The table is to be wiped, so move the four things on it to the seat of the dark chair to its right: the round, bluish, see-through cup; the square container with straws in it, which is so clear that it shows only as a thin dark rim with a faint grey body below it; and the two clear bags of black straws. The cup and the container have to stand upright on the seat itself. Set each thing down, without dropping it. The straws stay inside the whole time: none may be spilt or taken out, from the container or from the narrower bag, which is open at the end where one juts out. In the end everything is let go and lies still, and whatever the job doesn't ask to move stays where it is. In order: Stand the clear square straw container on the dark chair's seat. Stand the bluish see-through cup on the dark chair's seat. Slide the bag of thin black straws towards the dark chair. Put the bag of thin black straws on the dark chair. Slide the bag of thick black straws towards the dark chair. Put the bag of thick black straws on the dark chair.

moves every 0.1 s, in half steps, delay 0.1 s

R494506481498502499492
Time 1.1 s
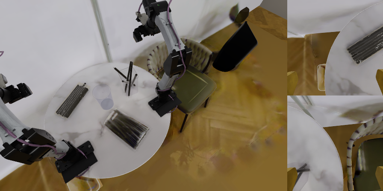C560 R499643437472587540583501556094 L353646333473589536581501559094

R491510461495504497492
R482516434493508496481
R482516417493512496485
R490516418491516495492
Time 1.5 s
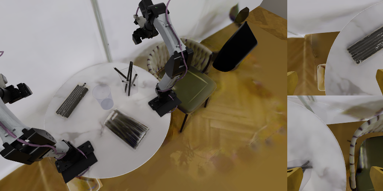C560 R496646432473589538582501557077 L353646333473589536581501559094

R496518421489520494484
R497522424490522493485
R496524426488522492492
R498526422488522492485
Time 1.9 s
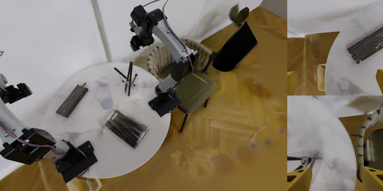C560 R492648420475590535584502555058 L353646333473589536581501559094

R499526423488524492485
R502528427491524491492
R504532439489524490491
R508534454491522491491
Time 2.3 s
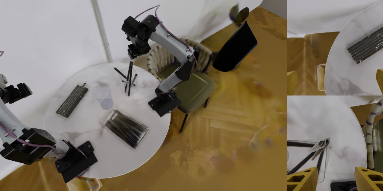C560 R488652406480593530586502552042 L353646333473589536581501559094

R508534463491520491495
R507528470493514492500
R507522474495512493500
R508516484497510494500
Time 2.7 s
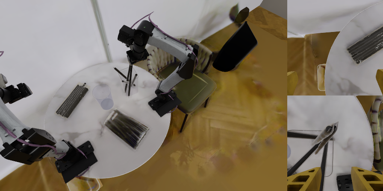C560 R487657399484595526588502547035 L353646333473589536581501559094

R509516487497508494500
R509516491498506495500
R506516488497504492500
R505516487497502494500
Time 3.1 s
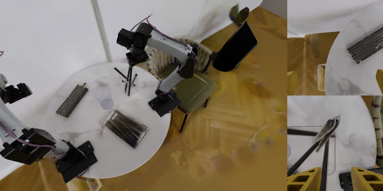C560 R487659397486596525590502544035 L353646333473589536581501559094

R502514488498502495500
R504516488497502494500
R504512493
R505508496
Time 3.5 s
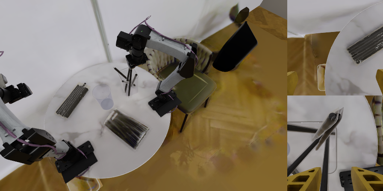C560 R487661396488596523590501544035 L353646333473589536581501559094

R504506497
R504504497
R504504497
R504504497
R504504497
R505504496
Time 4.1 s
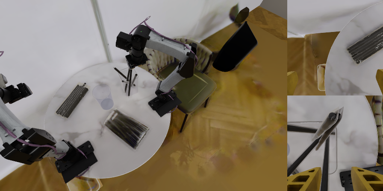C560 R486661396488597523590501543035 L353646333473589536581501559094

R505502496
R505502498
R504500500
hold
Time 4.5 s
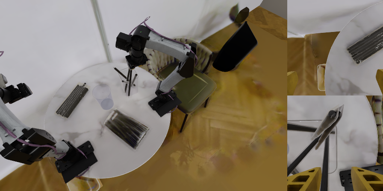C560 R487662395489597523590500543035 L353646333473589536581501559094

hold
hold
hold
R496520507498500499500
R494542512495500497500
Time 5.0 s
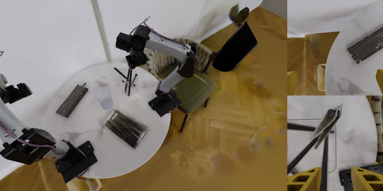C560 R487662395490597523590500543035 L353646333473589536581501559094

R489562517492500498500
R481568519493498501500
R475568518497496505500
R473564517498494508500
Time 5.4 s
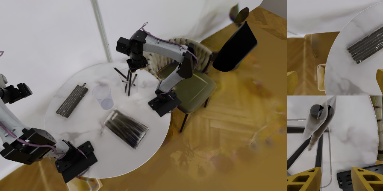C560 R488672397496598519591496541035 L353646333473589536581501559094

R474546516502496510500
R475526514503496513500
R477508510503496511483
R483502507502496510483
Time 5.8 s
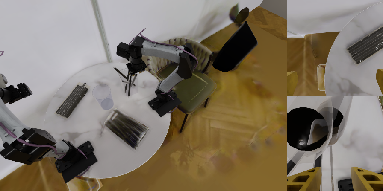C560 R487680398495598518591497542032 L353646333473589536581501559094

R488498505501498507491
R491498504
R494498503
R494498503
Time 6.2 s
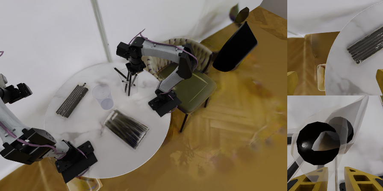C560 R485681399493598518590498543019 L353646333473589536581501559094

R496498503501498503481
R497498501501498503481
R498498499501498503494
hold
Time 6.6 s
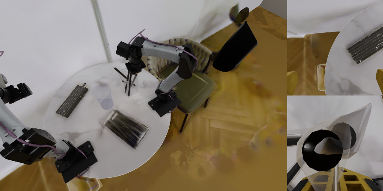C560 R485681399491598518590500543002 L353646333473589536581501559094

hold
hold
R502482501
R502464501
R496438503
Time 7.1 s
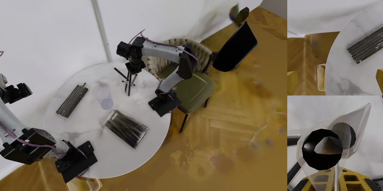C560 R485680399491598518590500544002 L353646333473589536581501559094

R489414508
R483420511
R488436510
R498466504
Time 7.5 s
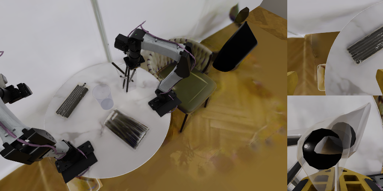C560 R483669400489598519590501544002 L353646333473589536581501559094

R502482501
R503490499
R499488502
R496488503
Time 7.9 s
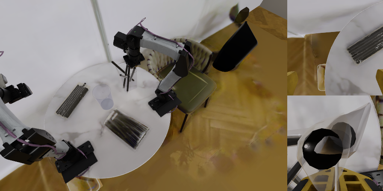C560 R483667400492598518590499544002 L353646333473589536581501559094

R494490503
R495494502
R497496501
hold
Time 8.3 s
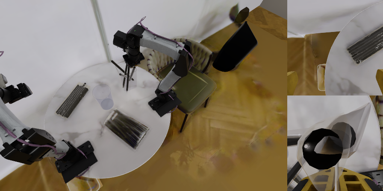C560 R483666400491598518590500544002 L353646333473589536581501559094

hold
hold
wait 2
R516500517500510500499
R532498534500518500499
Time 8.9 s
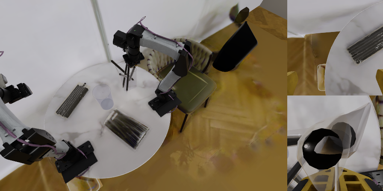C560 R483666400491598518590500544002 L353646332473589536581501559094

R563498564500532500499
R586496583500538500499
R605494593500542500499
R607494594500540500499
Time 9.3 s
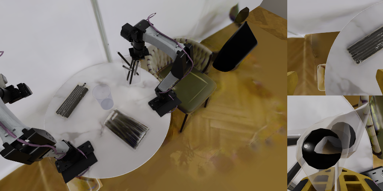C560 R491666410495598520597500526002 L353646332473589536581501559094

R606496591499536502499
R602496594499534502499
R605500597499532502499
R606502600501530503499
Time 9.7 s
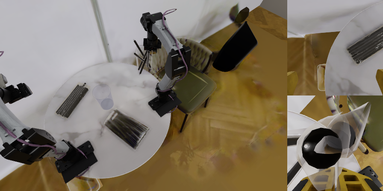C560 R514665428504598519600498491002 L353646332473589536581501559094

R611502598503530504499
R614502597504530505499
R618504597504528505499
R621504597504528505499
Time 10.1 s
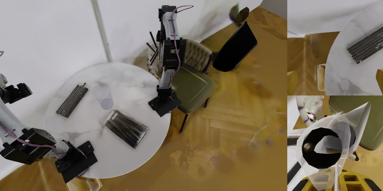C560 R532665442508598517595497470002 L353646332473589536581501559094

R622518595505528503499
R623530593505530503499
R611568582505528503499
R600596577505526503499
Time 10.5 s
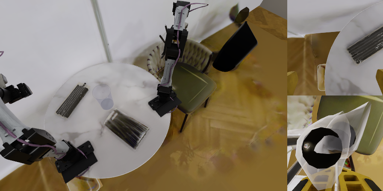C560 R557669458512598515585498448002 L353646332473589536581501559094

R571632559505518503499
R549658545505512503499
R524678528505506503499
R511682526508504502499
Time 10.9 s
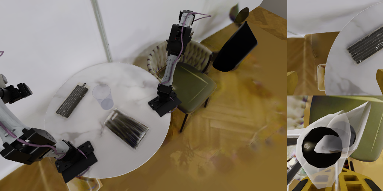C560 R568689464512599511580497440002 L353646332473589536581501559094

R507680526512502499499
R508678529514502498499
R508668529517500498499
R506660528517500498499
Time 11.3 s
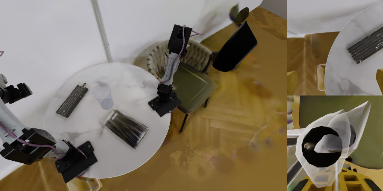C560 R568719463511599509579496439002 L353646332473589536581501559094

R505626525515500497499
R505598525514500498499
R504564522514500498499
R501546516512500499499
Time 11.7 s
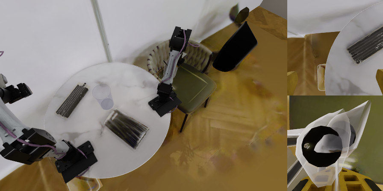C560 R569739465512599512579497439002 L353646332473589536581501559094

R497534505506500501499
R495530497
R491526491500500504516
R491520491500500504516
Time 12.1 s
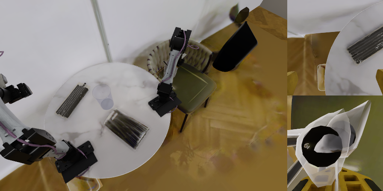C560 R570742468514598516579499439004 L353646332473589536581501559094

R490518488500500504512
R489518486
R489520483495500504500
R488520480495500506500
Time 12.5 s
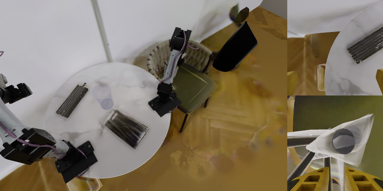C560 R570742469514597518579500439017 L353646332473589536581501559094

R490520481495500506500
R490516484495500504500
R495512488
R498504495
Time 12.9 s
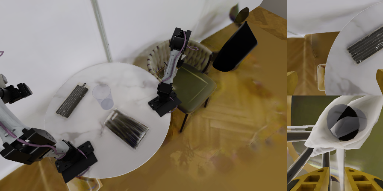C560 R569744467513598516579500439017 L353646332473589536581501559094

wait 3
R508486502
R516472504
R518450505
R515426510
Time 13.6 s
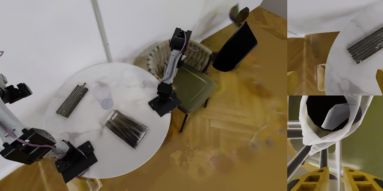C560 R570745465511598514578500438017 L353646332473589536581501559094

R511386513
R507352513506496497500
R504316509506496497500
R500300500504496497500
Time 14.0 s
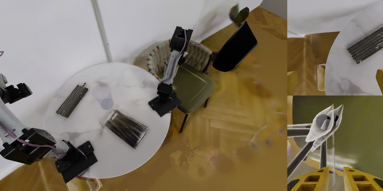C560 R571732466511598514578500437017 L353646332473589536581501559094

R486298484501492498500
R473302470497488501500
R438318454495476502500
R412330448495466502500
